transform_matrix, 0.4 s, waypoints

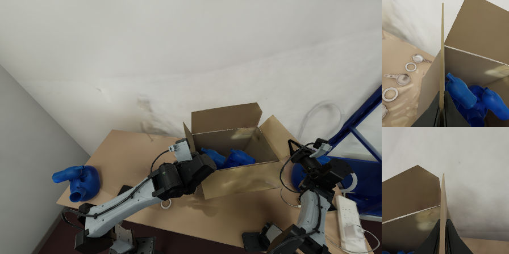R 313 -443 351, 99 17 3, 17 -90 -40, 6. L 264 15 371, 88 -8 -47, 11 -92 36, 3. Camera -69 9 880, 69 0 -72, -4 -100 -3
right matrix: 0.040 0.165 0.985 0.313 -0.395 -0.903 0.167 -0.443 0.918 -0.396 0.030 0.351; gripper: 0.006
left matrix: 0.458 0.112 0.882 0.264 0.373 -0.925 -0.076 0.015 0.807 0.364 -0.466 0.371; gripper: 0.003

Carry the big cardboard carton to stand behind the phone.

right matrix: -0.046 0.185 0.982 0.307 -0.357 -0.921 0.157 -0.440 0.933 -0.343 0.108 0.390; gripper: 0.000
left matrix: 0.400 0.106 0.910 0.266 0.399 -0.914 -0.069 0.021 0.825 0.391 -0.408 0.395; gripper: 0.000
